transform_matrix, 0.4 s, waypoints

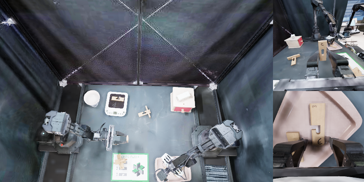R -155 -216 15, -1 0 -100, 75 66 -1, 49. L -21 67 150, -7 -100 1, -100 7 -1, 28. Camera -222 7 1257, 43 0 -90, 2 -100 1
right matrix: -0.662 0.750 -0.008 -0.155 0.750 0.662 -0.001 -0.216 0.004 -0.006 -1.000 0.015; gripper: 0.049
left matrix: -0.007 -0.998 -0.068 -0.021 0.013 0.068 -0.998 0.067 1.000 -0.008 0.012 0.150; gripper: 0.028

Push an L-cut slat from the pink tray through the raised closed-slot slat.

right matrix: -0.660 0.751 0.002 -0.153 0.751 0.660 -0.008 -0.221 -0.008 -0.004 -1.000 0.012; gripper: 0.008
left gripper: 0.000
